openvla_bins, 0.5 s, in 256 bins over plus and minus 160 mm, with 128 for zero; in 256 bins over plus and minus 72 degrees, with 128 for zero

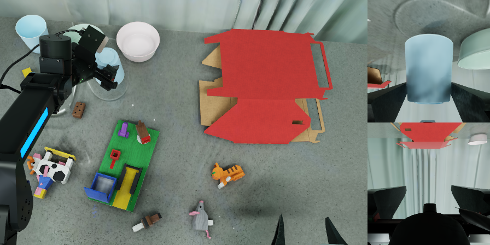R 218 182 618, 1 -84 54, -100 -5 -6, 83. L -198 -155 876, 41 -35 84, -82 -54 17, 63. Camera 853, 8 -40 -91

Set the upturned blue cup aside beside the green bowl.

128 128 128 128 128 128 255 130 131 147 128 129 129 161
